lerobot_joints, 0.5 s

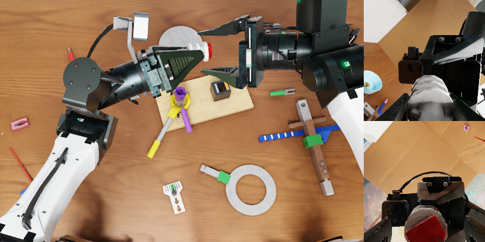R joints 17 91 92 -39 -58 104, 344 -3 369, 18 93 -33, -75 -9 -65, 59. L joints -16 81 50 42 54 -61, 340 18 365, 35 -93 11, -63 -15 76, 32. Camera 35 35 898, 33 1 -94, 1 -100 0
{"right_j1.pos": 17.0, "right_j2.pos": 90.5, "right_j3.pos": 91.9, "right_j4.pos": -38.6, "right_j5.pos": -57.8, "right_j6.pos": 103.7, "right_grip.pos": 64, "left_j1.pos": -15.6, "left_j2.pos": 80.6, "left_j3.pos": 50.2, "left_j4.pos": 41.8, "left_j5.pos": 54.0, "left_j6.pos": -61.4, "left_grip.pos": 34}

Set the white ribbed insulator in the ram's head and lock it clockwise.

{"right_j1.pos": 17.0, "right_j2.pos": 90.4, "right_j3.pos": 92.1, "right_j4.pos": -38.6, "right_j5.pos": -57.8, "right_j6.pos": 103.7, "right_grip.pos": 21, "left_j1.pos": -15.6, "left_j2.pos": 80.6, "left_j3.pos": 50.2, "left_j4.pos": 41.8, "left_j5.pos": 54.0, "left_j6.pos": -61.4, "left_grip.pos": 0}
